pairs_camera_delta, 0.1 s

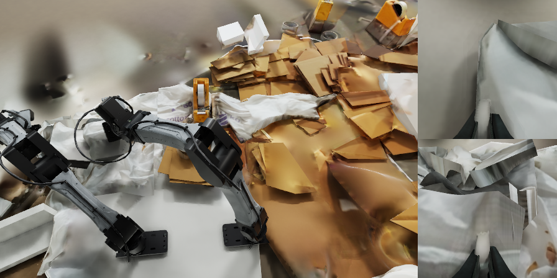R -321 -42 851, -51 -8 85, 82 -35 46, 9. L -692 -13 996, -17 -2 99, 95 -27 16, 9. Camera 838, -1 -57 -82

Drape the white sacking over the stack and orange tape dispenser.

R: position x=-19 y=+19 z=+23 rotation rx=-4.9 ry=-3.6 rz=-8.7 grip=-9 | L: position x=-46 y=+1 z=-17 rotation rx=+3.3 ry=-4.6 rz=-3.9 grip=-9
